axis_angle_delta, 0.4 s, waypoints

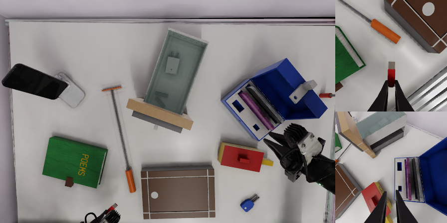R 428 -248 149, 39 53 -75, 67 -72 -16, 19. L 156 219 69, 20 -21 -96, -72 -70 0, 14. Camera 537 8 599, -8 2 -100, 0 -100 -2

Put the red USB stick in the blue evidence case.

right position: -7.5 9.5 4.2; rotation: 0.28 0.95 0.10 31.9; gripper: 2.6
left position: 6.4 -10.2 3.3; rotation: -0.76 -0.63 -0.19 16.9; gripper: 0.0
